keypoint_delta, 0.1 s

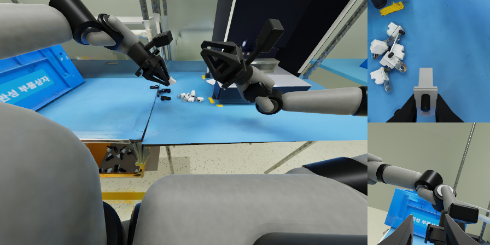R 53 69 304, -87 -48 -7, 9 -30 95, 26. L -59 183 378, 66 75 -5, -17 9 -98, 15. Base. Camera 296, 0 72 69, 100 0 0

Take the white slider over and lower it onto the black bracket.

R494494499501499501500501492 L485492490527475513522477483
